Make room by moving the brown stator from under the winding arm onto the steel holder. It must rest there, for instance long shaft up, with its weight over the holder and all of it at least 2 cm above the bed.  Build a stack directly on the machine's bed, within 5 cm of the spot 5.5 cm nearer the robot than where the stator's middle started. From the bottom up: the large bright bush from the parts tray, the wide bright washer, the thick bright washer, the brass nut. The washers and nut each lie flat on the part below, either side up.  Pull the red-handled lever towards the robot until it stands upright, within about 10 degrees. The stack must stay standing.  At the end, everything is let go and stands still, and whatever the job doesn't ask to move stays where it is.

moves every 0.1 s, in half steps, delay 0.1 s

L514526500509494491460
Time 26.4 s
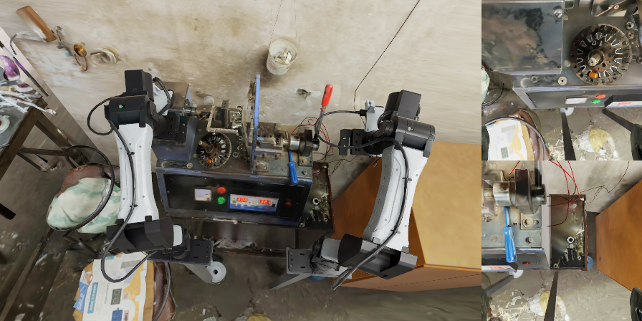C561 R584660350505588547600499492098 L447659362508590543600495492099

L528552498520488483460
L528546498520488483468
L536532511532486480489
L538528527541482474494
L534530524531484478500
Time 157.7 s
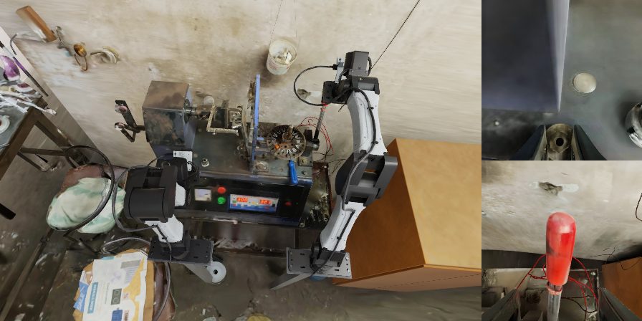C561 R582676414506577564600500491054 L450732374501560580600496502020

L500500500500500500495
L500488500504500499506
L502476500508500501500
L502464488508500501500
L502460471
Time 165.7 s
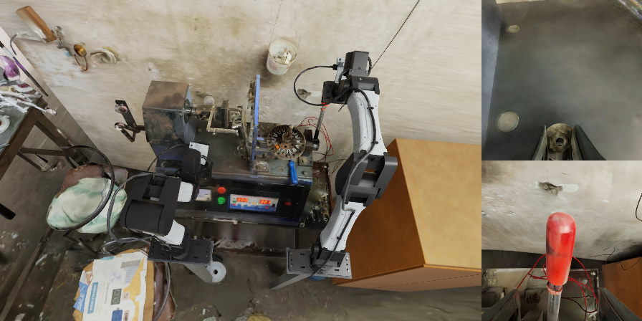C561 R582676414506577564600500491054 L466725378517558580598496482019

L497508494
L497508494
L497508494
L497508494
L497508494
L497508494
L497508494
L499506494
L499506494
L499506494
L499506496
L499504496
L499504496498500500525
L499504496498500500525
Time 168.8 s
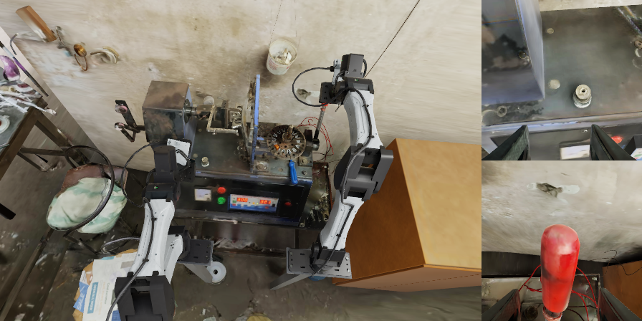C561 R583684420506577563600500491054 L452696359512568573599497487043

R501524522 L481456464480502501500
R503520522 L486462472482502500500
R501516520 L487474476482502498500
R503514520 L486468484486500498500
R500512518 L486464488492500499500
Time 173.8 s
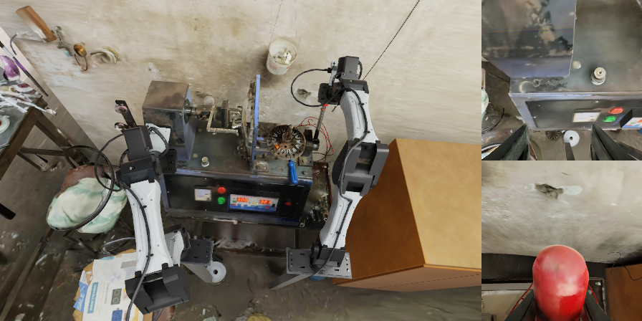C561 R583689424505577564600501491028 L443681354507578562600497493043

R500472468529500494504
R497456450541500492500
R497442436545498490500
R496444430545498488500
R496448428545498488500
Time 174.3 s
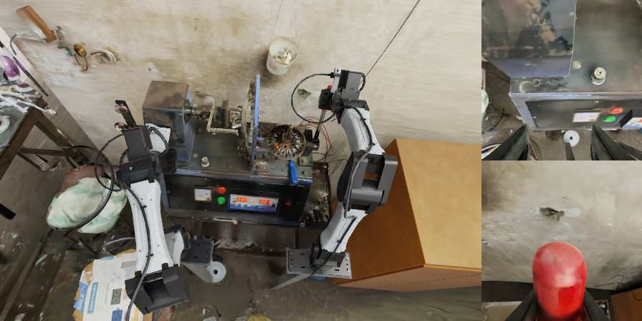C561 R582684419507560580599503490028 L443681354507578562600497493043

R496452424545498488500
R495456422545498488500
R496462424543498488500
R494470430539498489500
R494476442531498488500
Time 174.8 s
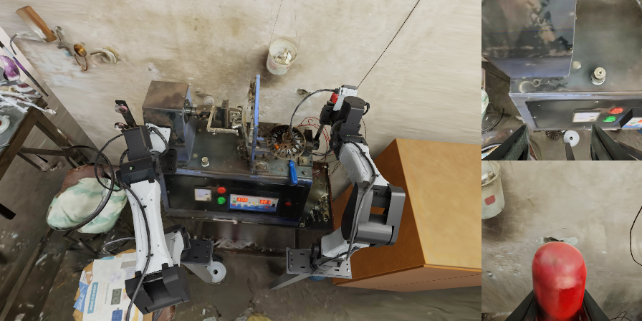C561 R581677405509533594599504489028 L443681354507578562600497493043

R495480452525496489500
R496484458523496489500
R495484462521496489500
R495486464519498489500
R496488474511498490500
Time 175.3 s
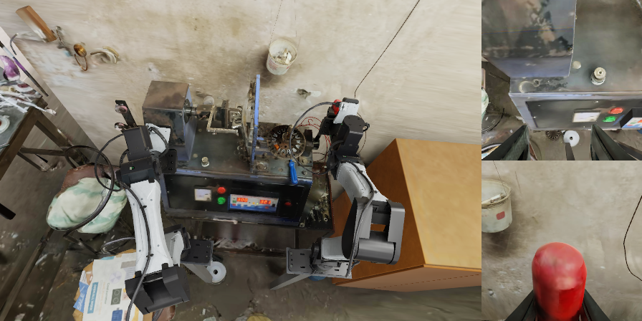C561 R580675398510517598599504489027 L443681354507578562600497493043

R497488476511498490500
R497488476511498490500
R496488470513498490500
R496488470515498490500
R496488474511498490500
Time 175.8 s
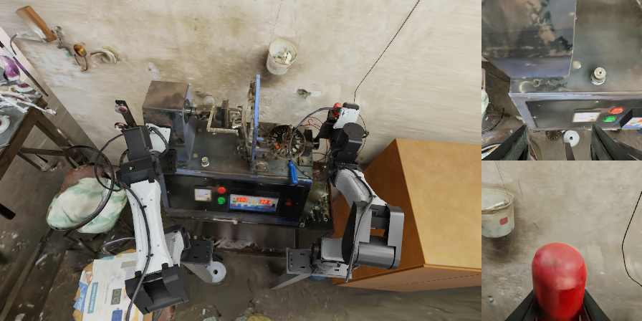C561 R580675395510512599599504490027 L443681354507578562600497493043

R497488480509498491500
R498488486505498489500
R498488486505498489500
R498488488505498489500
R498488488505498489500
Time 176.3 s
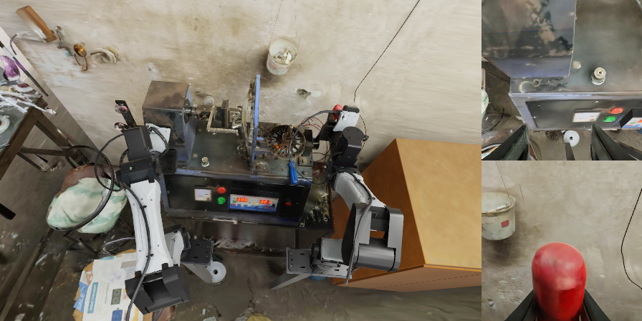C561 R580675394510509599599504490027 L443681354507578562600497493043

R498488488505498489500
R498488488505498489500
R498488488505498489500
R496488488503498492500
R497488492503498492500
R497490494501498492500
R497490494501498492533
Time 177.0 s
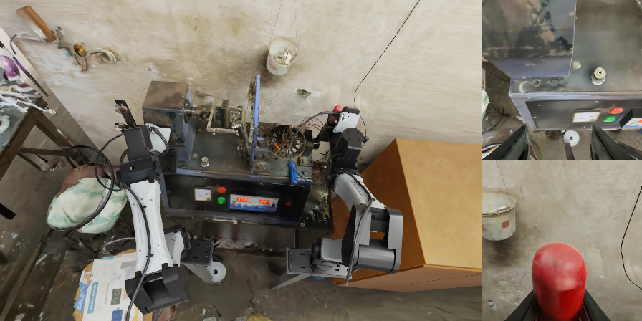C561 R580675393510508599599504490027 L443681354507578562600497493043

R499490494501498492533
R499492496501498496521
hold
R500506500
R502506500
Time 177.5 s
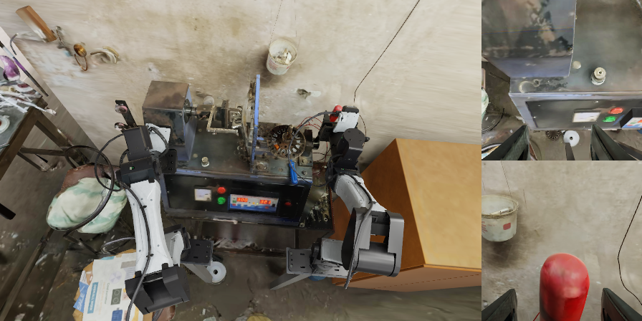C561 R580672393509506599600498491059 L443681354507578562600497493043

R498504474
R497504448
R496500426
R497496422
R498498428489500506500
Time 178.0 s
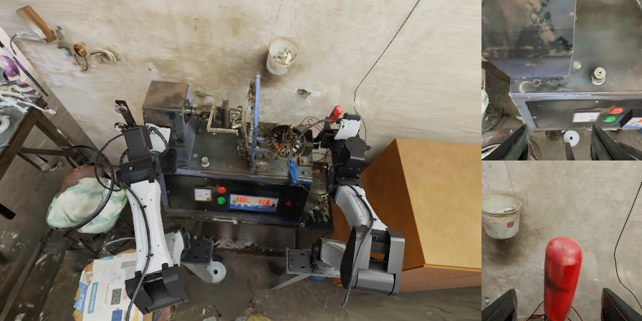C561 R579670384509504599600498491059 L443681354507578562600497493043

R498506430477500507500
R503508433461500509500
R505510435447500511500
R506506441443500512500
R500514443443500512500
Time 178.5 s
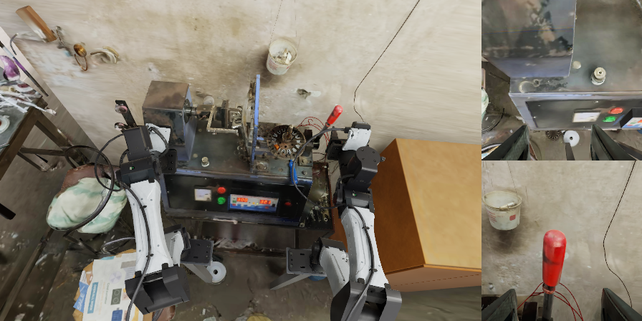C561 R580662369510515598599497490059 L443681354507578562600497493043

R497532448445498514500
R497542462457498512500
R497534466465500511500
R496522470471500510500
R498502472477500509500
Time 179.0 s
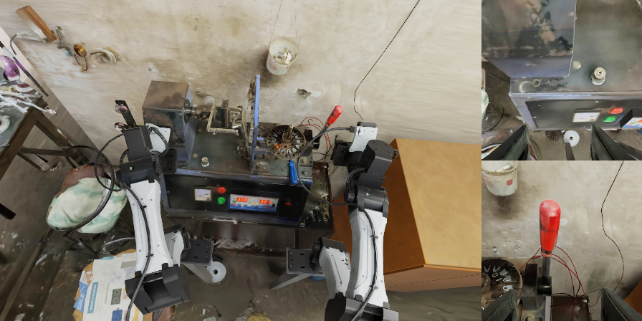C561 R580665361509538592600497491059 L443681354507578562600497493043

R501492476481502509500
R499498480481502509500
R497502480481500509500
R499500480483500506500
R500502484485502508500
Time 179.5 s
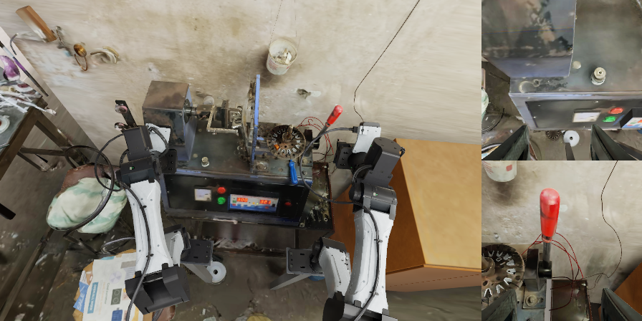C561 R581662357509544589600497491059 L443681354507578562600497493043

R499502490489502508500
R497504496493502507500
R498502498495502507500
R500498500497502506500
R500496502497502506500
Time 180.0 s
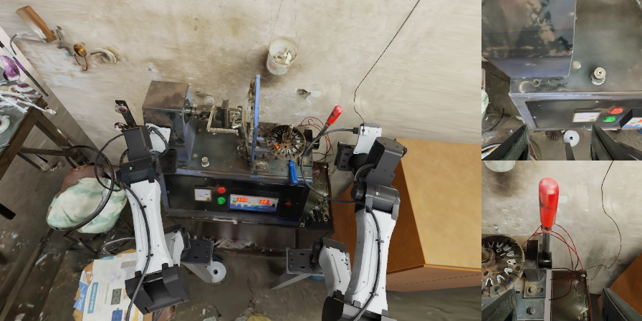C561 R581663355509548587600497492059 L443681354507578562600497493043

R500496502499502506500
R500494502
R500494502
R500494502
R500494502
R501496504
R501496504
R501496504
R498494502
R500494502
R500494502
R498494502
R498494502
R500492502
R500494502
R500494502
R500494502
R498494502
R500494502
R500494500
R500496500
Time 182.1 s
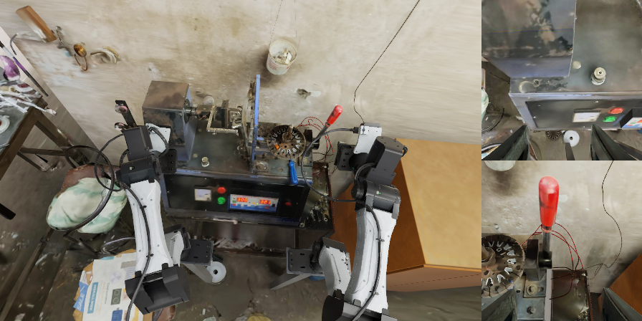C561 R581663355508549587600498492059 L443681354507578562600497493043

R498496500
R498496500
R500496500
hold
hold
R500496500
R498496500
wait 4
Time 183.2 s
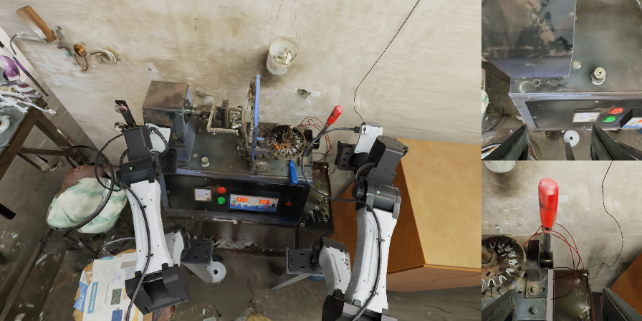C561 R581662355508549587600499491059 L443681354507578562600497493043

done
